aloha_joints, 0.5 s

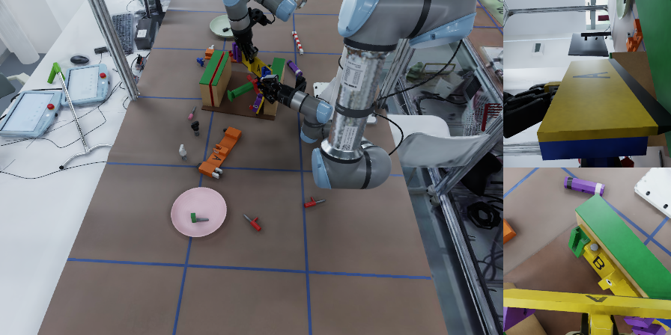R joints 35 -27 88 -128 118 196, 433 -15 226, -20 -17 -97, -64 77 0, 21. L joints -5 -118 -78 -206 -36 88, 395 90 190, 84 -54 1, 2 2 -100, 26. Camera 377 1112 1026, 3 -58 -82, -100 -4 0
[-0.090, -2.068, -1.359, -3.604, -0.622, 1.536, 0.30, 0.614, -0.464, 1.535, -2.239, 2.065, 3.413, 0.24]

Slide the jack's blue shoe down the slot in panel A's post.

[-0.090, -2.070, -1.351, -3.610, -0.622, 1.537, 0.52, 0.614, -0.464, 1.535, -2.239, 2.065, 3.413, 0.00]
